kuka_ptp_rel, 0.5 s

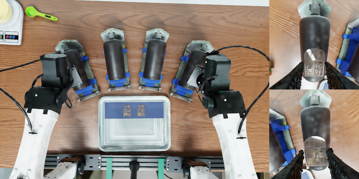R joints 6 95 79 -47 7 22, 403 -238 179, 45 -10 -89, -33 -94 -6, 35. L joints -4 94 78 -51 -9 -23, 386 255 169, 39 14 -91, 37 -93 1, 35. Camera 301 6 851, 4 0 -100, 3 -100 0

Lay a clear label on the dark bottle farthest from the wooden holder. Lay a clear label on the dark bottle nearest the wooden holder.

R: PTP_REL {A1 0.05, A2 -0.14, A3 -0.31, A4 0.30, A5 0.17, A6 -0.01}
R: GRIP(32.1)
L: PTP_REL {A1 0.04, A2 0.23, A3 0.32, A4 -0.17, A5 -0.08, A6 0.05}
L: GRIP(32.2)
